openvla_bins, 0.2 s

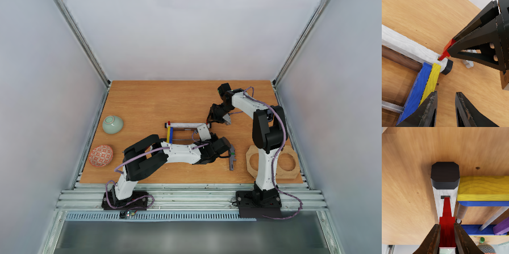R 99 -35 936, -51 43 74, 0 86 -51, 13. L 91 35 875, 8 -50 86, 86 -40 -31, 19. Camera 858, 0 -51 -86

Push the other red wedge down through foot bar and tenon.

128 129 130 128 128 128 0 128 128 128 128 128 128 51
